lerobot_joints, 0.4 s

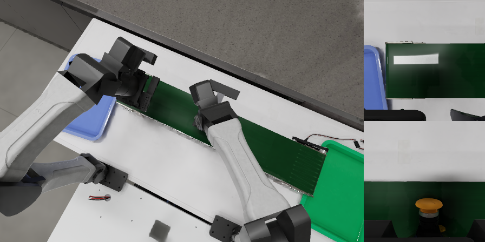R joints 41 110 85 -52 13 42, 293 -24 82, 32 -2 -95, -4 -100 1, 34. L joints -13 82 75 -64 -4 -10, 265 209 171, 33 -2 -94, -4 -100 0, 74. Camera 144 -12 755, 20 11 -97, 40 -92 -2
{"right_j1.pos": 41.4, "right_j2.pos": 109.9, "right_j3.pos": 84.8, "right_j4.pos": -51.6, "right_j5.pos": 13.1, "right_j6.pos": 41.9, "right_grip.pos": 46, "left_j1.pos": -13.4, "left_j2.pos": 81.6, "left_j3.pos": 75.3, "left_j4.pos": -64.3, "left_j5.pos": -3.6, "left_j6.pos": -10.3, "left_grip.pos": 100}

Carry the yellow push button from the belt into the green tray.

{"right_j1.pos": 40.9, "right_j2.pos": 108.5, "right_j3.pos": 88.0, "right_j4.pos": -56.5, "right_j5.pos": 13.3, "right_j6.pos": 41.4, "right_grip.pos": 0, "left_j1.pos": -13.4, "left_j2.pos": 81.6, "left_j3.pos": 75.3, "left_j4.pos": -64.3, "left_j5.pos": -3.6, "left_j6.pos": -10.3, "left_grip.pos": 100}
